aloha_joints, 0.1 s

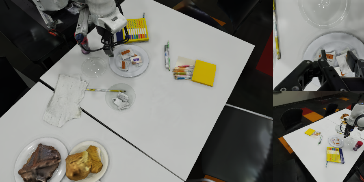R joints -39 17 30 -141 -19 156 -34, 478 -54 101, 1 0 -100, -64 77 0, 42. Camera 900 -372 716, -30 35 -89, 75 66 0
[-0.689, 0.291, 0.529, -2.462, -0.334, 2.727, -0.588, 0.48]

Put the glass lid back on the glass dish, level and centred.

[-0.765, 0.187, 0.479, -2.572, -0.211, 2.746, -0.454, 0.47]
